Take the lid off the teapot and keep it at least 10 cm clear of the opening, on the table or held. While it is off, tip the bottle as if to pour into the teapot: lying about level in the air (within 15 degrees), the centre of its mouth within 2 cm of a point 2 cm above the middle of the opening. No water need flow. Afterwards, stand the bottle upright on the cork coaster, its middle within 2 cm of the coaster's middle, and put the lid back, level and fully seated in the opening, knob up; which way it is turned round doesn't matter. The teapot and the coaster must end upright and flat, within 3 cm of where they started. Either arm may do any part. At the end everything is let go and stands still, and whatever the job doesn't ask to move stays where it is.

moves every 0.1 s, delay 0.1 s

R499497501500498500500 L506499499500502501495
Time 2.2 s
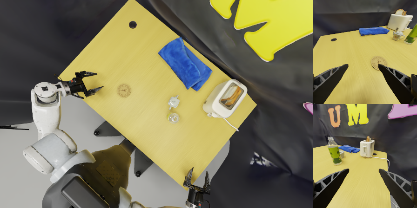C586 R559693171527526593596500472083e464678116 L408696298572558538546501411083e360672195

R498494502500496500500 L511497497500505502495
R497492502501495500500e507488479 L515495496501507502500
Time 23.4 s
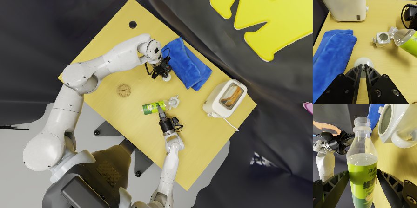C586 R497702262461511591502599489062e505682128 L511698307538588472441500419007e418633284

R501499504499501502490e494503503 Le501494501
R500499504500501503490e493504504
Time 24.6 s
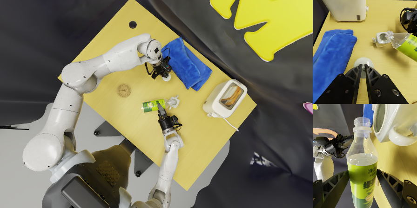C586 R496703265462512592495599485062e502684131 L511698307538588472441500419007e418632284

hold
R500500500500500500504
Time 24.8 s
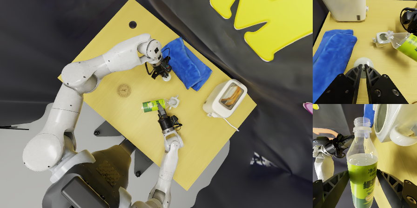C586 R496702265462512592495599485062e502684131 L511698307538588472441500419007e418632284

hold
R495497499502499497490 L501500496
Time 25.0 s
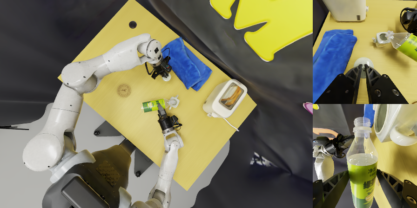C586 R496702265462512592495599485062e502684131 L511698307538588472441500419007e418632284

R489494498504498493490 L502500493
R491496498503499495490 L502500493
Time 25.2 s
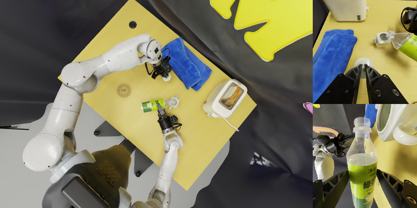C586 R495701265462511592498599487062e502684131 L511698306538588473441500419007e418632284

R491497497502499494490 L502500492
R490496497503498492490 L503500491500501500494
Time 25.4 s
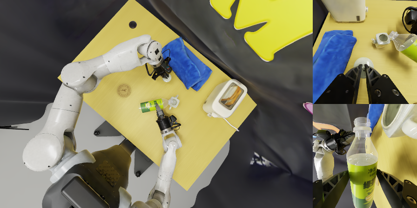C586 R493701265462511592502599489062e502684130 L511698305538588473441500419007e418632284

R486494497505497491504 L503500489
R488495497504498492500 L503500490
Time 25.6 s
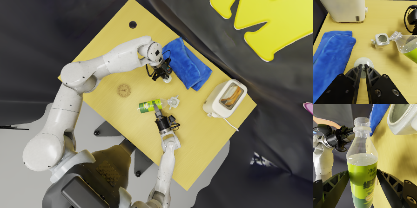C586 R491699264461510591508599492062e502683129 L512697304538588473441500419007e418632284

R487495497504498492490 L503500490499502500494
R487495498505497491490 L504500490
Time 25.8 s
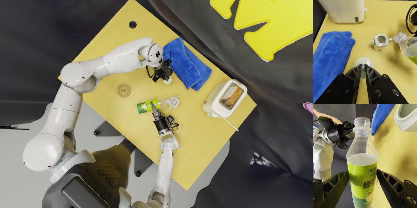C586 R488698264460510591514599496062e502683129 L512698302538588472440500420007e417632284

R486496498505497491490 L504500488
R489496499503498492490 L504500489
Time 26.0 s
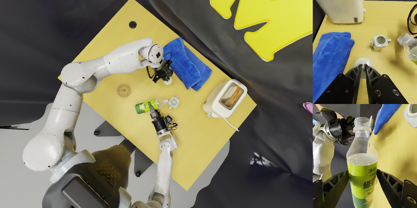C586 R486697263459509591521598500062e502683128 L513698301537588472440500420007e418632284

R488495500504498492504 L504499489500502500494
R487496500505497491500 L504499490
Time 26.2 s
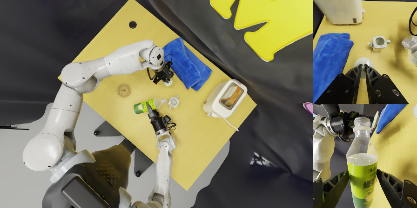C586 R483696263458509590526597503062e503683128 L513698299537588472439500421007e418633284

R486495500505497490490 L504500488
R490496501504498492490 L504500489
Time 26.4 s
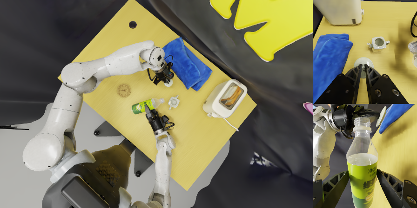C586 R480696263457508590532594507062e503683128 L514697298537588472439500421007e418633284

R489495501504498492490 L504500489500502500494
R488496502504498490504 L504500489
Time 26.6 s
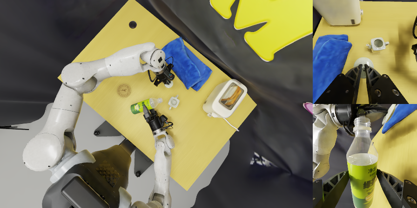C586 R478695263456508589537592510062e503683128 L514698296537589471438500421007e418633284

R485495502505497490490 L505501487
R488496502504497493493 L504501489
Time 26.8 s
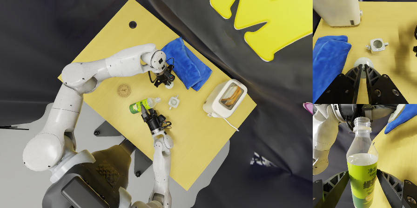C586 R476694264455508589544589514062e504683129 L515698295537589472438500421007e418633284

R489497503504498493493 L504500489499502500494
R489497504505498491493 L504500489
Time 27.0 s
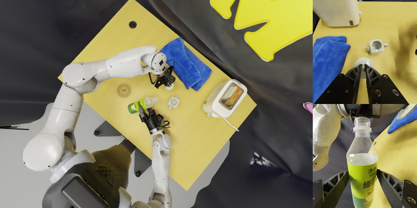C586 R473694264454508588548586517062e504683130 L515698293536589471438500422007e418633284

R485496504505497490490 L504501487
R488496504505497492490e497503505 L504501489
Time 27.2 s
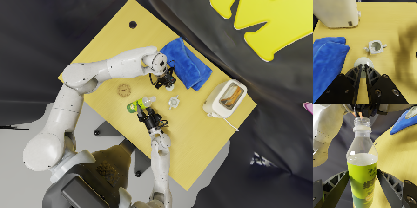C586 R471694265453509588553582521062e504683130 L516698291536589471437500422007e418633284

R488496505505498493490e496503506 L504500488500502500494
R489498506504498492504 L504500488
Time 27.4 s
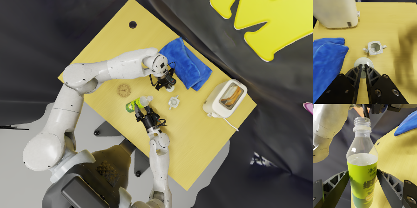C586 R468693266452508587557578525062e504683132 L516698290536589471437500422007e418634284

R487498506504497491500 L505501488
R489498506504498492490 L504502489500502500494
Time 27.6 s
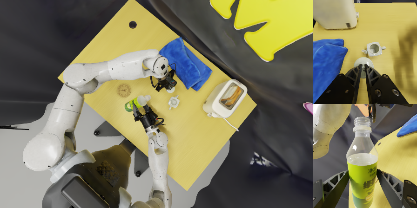C586 R465693267451508587561574528062e504684133 L517698288536589471436500423007e419634284

R488499506504498492490 L504502489
R488499506505498491490 L503502489
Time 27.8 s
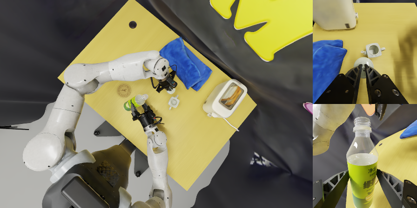C586 R463692268450509586565569531062e505684135 L518698287536589470436500423007e419634284

R488499507505498491490 L503502488499502500494
R488499507504497492504 L503502488
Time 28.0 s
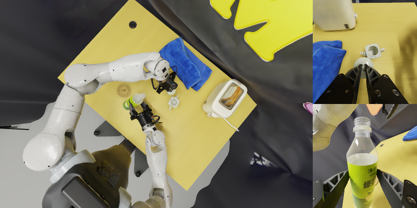C586 R461692269449509586569564534062e505684137 L518699285535589470435500424007e419634283

R488499508504497492500 L504502488
R488500508505498492490 L504502489
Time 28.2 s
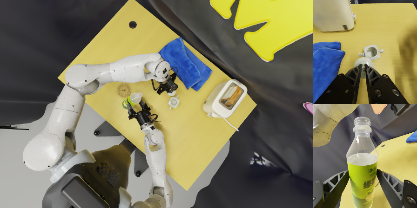C586 R458692270448509585572559538062e505685139 L519699284535588469435500424007e420635283

R488500508505498492490 L504501488500502500494
R488500508504497492490 L503501488
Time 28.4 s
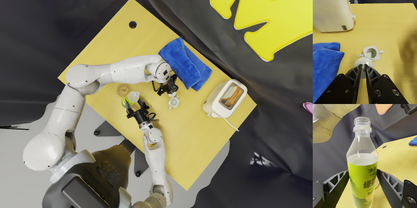C586 R455693272447510584575551541062e505685141 L520700282535588469434500425007e420635283

R493499506503498495504 L503501491
R493500506503499495500e495503507 L502502492
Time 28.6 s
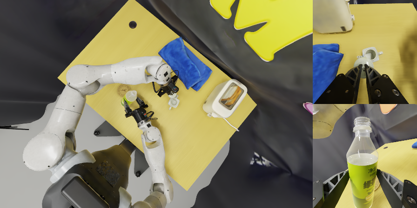C586 R454692273446510584576548543062e505685143 L520700280535589469434500425007e421635283

R491501508504499493490e495503509 L503503491
R488501509504498493490 L503503489500502500494
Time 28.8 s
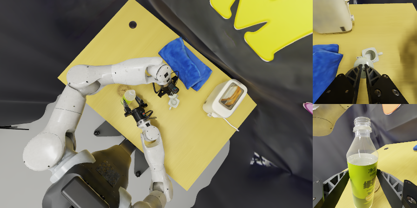C586 R452693275446510584578544545062e505686145 L520700280535589469434500425007e421635283

R488502509504497492490 L503502488
R492500507503498494504 L502502491
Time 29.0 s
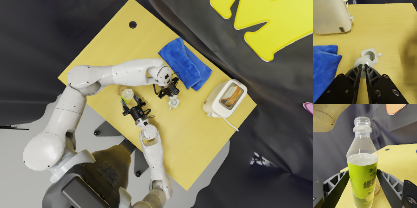C586 R450693276445511583579538547062e504686147 L521700278535589469433500425007e421636283

R492500507503499494500 L502502491
R491501509504499493490 L503503490
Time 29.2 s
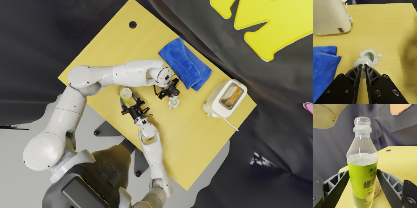C586 R448693278445511583580534549062e505686149 L521701277535589469433500426007e421636283

R489501510504498493490 L503503489500502500494
R490502511504498493490 L503503489
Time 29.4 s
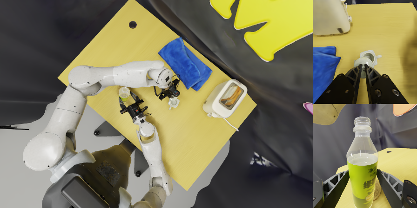C586 R446693279444512582581528551062e504686151 L522701276535589469433500426007e422636282

R492502509503498494504 L503502491
R492502509503498494500 L502502491
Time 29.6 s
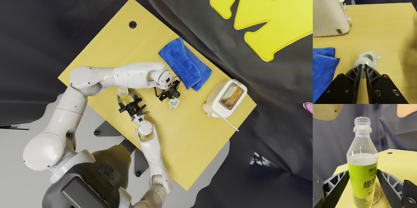C586 R443694282443512582582522553062e504686155 L522702274534589469432500426007e422637282

R491502510504498493490 L502503491499502500494
R490502510504498493490 L503503490
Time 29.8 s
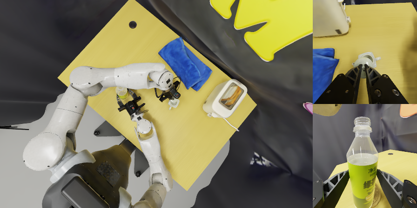C586 R442694283443513581582518554062e504686157 L523702273534589469432500427007e423637282

R491502510503498494490 L502503491
R493502509503499495504e494501510 L502503492
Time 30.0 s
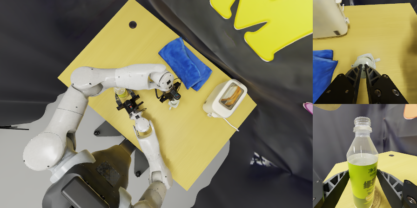C586 R440695285442513581582513556062e504686159 L523702272534588468431500427007e423637282

R494501507502499495500e494501508 L502502492
R495502506502499496490 L502502492
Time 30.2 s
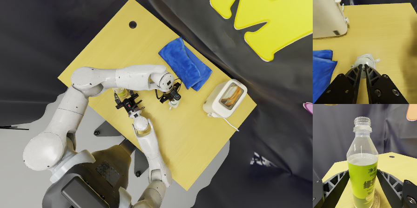C586 R438695287442514580582509557062e503686161 L523703271534588468431500427007e423638282

R495502506502499496490 L501502492
R495502506502499496490 L501502492
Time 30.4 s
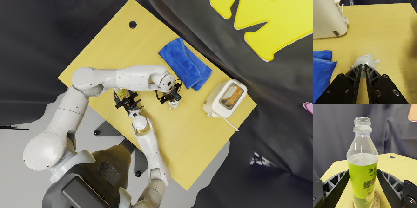C586 R437696288442514580581506558062e502686163 L524703271534588468431500427007e424638281

R495500506502499497504 L502501493500502500494
R496500505502499497500 L502501493
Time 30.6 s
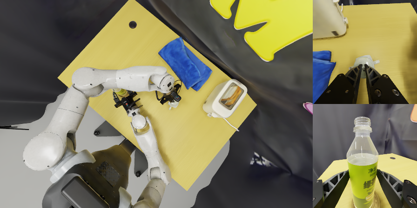C586 R436696289442515580581503558062e502686164 L524703270534588468431500427007e424638281

R497501504502500497490 L501501495
R499502502 L500502497
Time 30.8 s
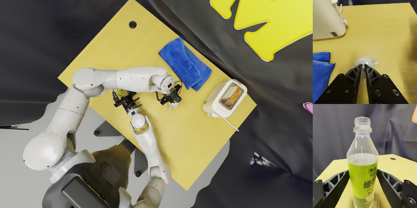C586 R435696290442515580581501559062e502686165 L524704269534588468431500428007e424638281

R500504501 L500504497
R500504501 L500505496
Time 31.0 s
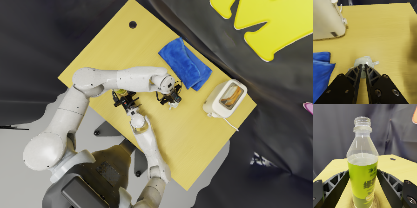C586 R435697290442515580581500559062e502686166 L524704269534588468431500428007e424638281

R500504500 L501505497
R500504500 L501505497
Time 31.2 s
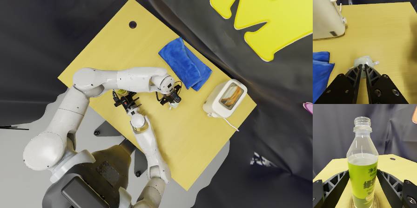C586 R435698290442515580581500559062e502686166 L524705269534588468431500428007e424639281

R500505500 L500505498
R500505500500500500504 L500505498
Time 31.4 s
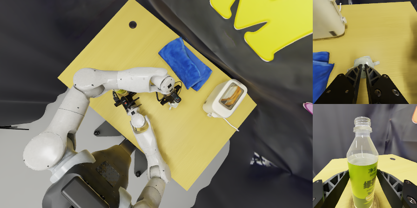C586 R435698290442515580581500558062e502686166 L524706269534588468430500428007e424639281

R499503499 L501504498
R499503499500499500490 L501504498
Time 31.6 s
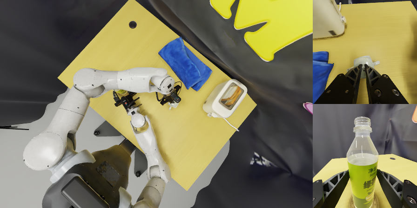C586 R435699290442515580581500558062e502686166 L524706269534588468430500428007e424639281

R499504499 L500504497
R500504500 L500505498
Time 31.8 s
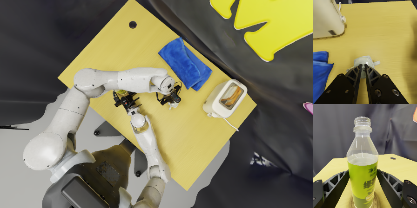C586 R435700290442515580581500559062e501686166 L524707269534588468430500428007e425640281

R500503500500500500504 L500505498
R500503500500500500490 L501505498
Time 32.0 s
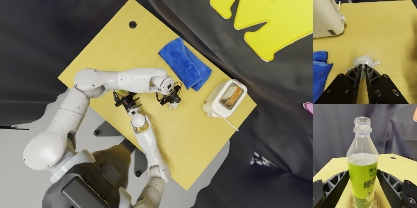C586 R435700290442515580581500559062e501686166 L524708269534588468430500428007e424640281

R500502500500500500493 L501503497
R500502500500500500493 L500502497
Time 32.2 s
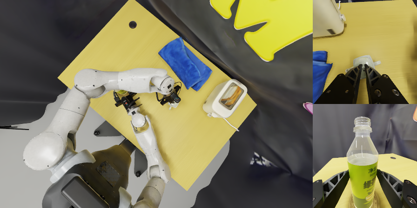C586 R435701290442515580581500559062e501686166 L524708269534588468430500428007e425640280

R500502500500500500493 L500501498
R500502499 L500501498
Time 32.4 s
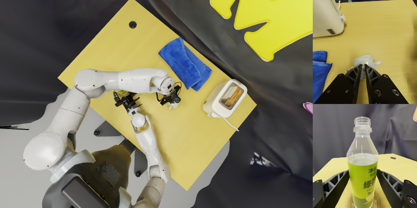C586 R435701290442515580581500559062e501686166 L524708269534588468430500428007e425640280

R500502499 L500501498
L500501498
L500500498
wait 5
R500501500500500500521 L500500500500500500518
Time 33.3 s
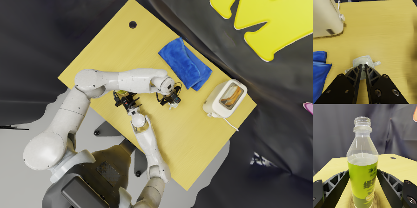C586 R435701290442515580581500559062e501686166 L524709268534588467430500428007e425640280

R500501500500500500521 L500500500500500500518
R500499500500500500514 L500500500500500500514
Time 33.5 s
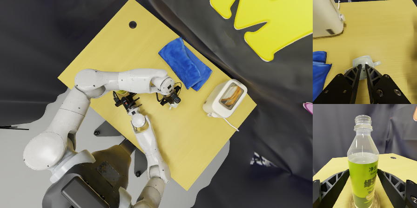C586 R435701290442515580581500559074e501686166 L524709268534588467430500428016e425640280

R500498501
R500498501
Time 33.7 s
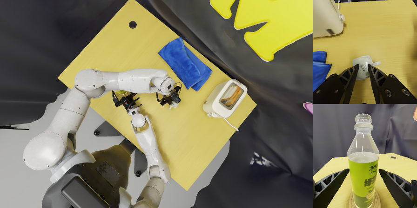C586 R435702290442515580581500559082e501686166 L524709268534588467430500428024e425640280

R500498501
hold
R504492495 L497495503
R508486489 L493490507
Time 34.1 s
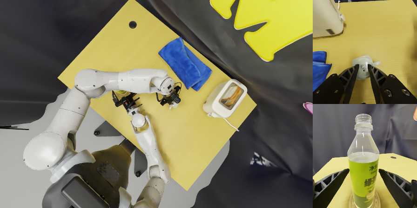C586 R435701290442515580581500559082e502686165 L524709268533588467430500429024e424640280

R515478479 L488481516
R519472472 L484474520
